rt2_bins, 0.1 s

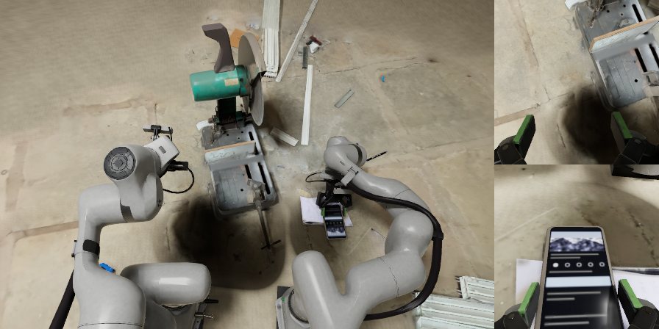R 365 -368 17, -83 -6 -55, -12 99 7, 91. L 348 275 399, 47 0 -88, 2 -100 1, 91. Camera -87 -2 1233, 48 2 -87, 8 -100 2

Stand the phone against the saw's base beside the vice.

0 128 128 127 127 128 128 0 128 128 128 128 128 128 0
